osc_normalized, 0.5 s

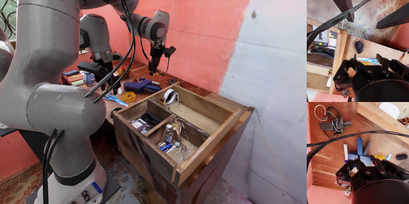R 626 -64 148, -5 15 -99, -95 -32 0, 45. L 300 -55 143, 1 0 -100, -22 98 0, 77. Camera -49 -660 538, 62 54 -57, 66 -75 1

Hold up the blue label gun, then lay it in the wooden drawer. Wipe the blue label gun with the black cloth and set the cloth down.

[0.027, 0.062, -0.238, -0.013, 0.004, 0.066, -0.03, 0.004, -0.079, -0.171, 0.000, 0.000, 0.000, -0.77]
